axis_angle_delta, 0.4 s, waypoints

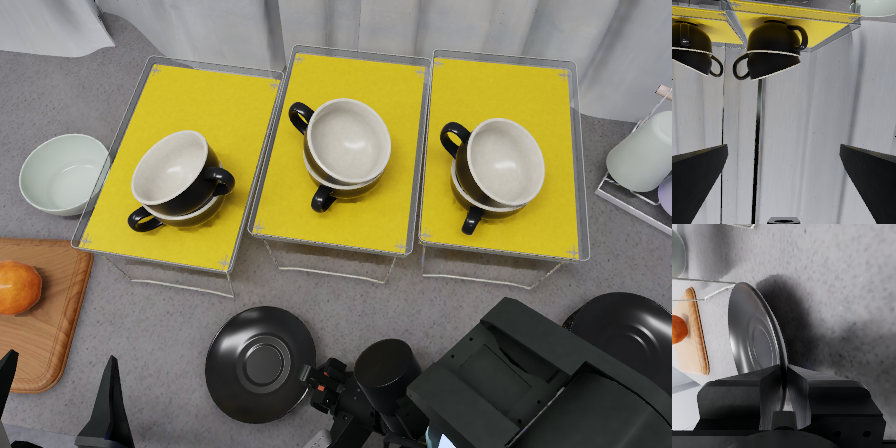R 269 36 41, 34 69 -64, -23 -60 -77, 5. L 241 234 289, 99 -10 -13, 9 99 -7, 90. Camera 149 -9 752, 43 1 -90, -2 -100 -2

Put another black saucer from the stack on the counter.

right position: -1.5 -0.2 -1.8; rotation: -0.34 0.79 0.51 4.4; gripper: 2.0
left position: 0.0 0.0 0.0
